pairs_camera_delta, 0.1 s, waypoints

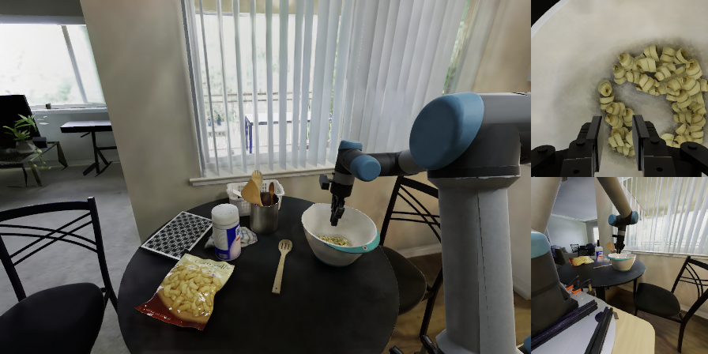R 261 162 978, -11 94 33, 10 -32 94, 22. Camera 744, 0 -91 -41

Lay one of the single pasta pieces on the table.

position x=+8 y=+47 z=+16 rotation rx=-6.2 ry=-9.2 rz=+4.8 grip=+1
